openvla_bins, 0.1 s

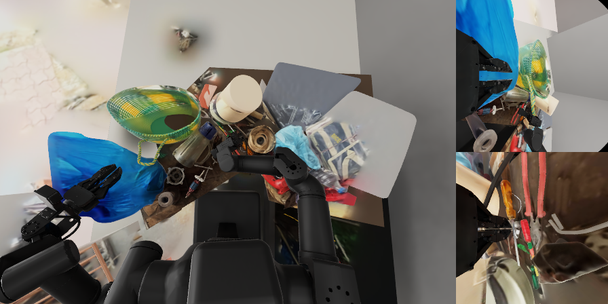R 76 -95 960, 35 -25 90, -53 -85 -3, 4. L -421 65 611, 36 -64 68, 90 42 -8, 21. Camera 967, 0 -15 -99

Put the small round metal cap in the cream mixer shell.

126 127 123 129 128 127 0 128 128 128 128 128 128 49
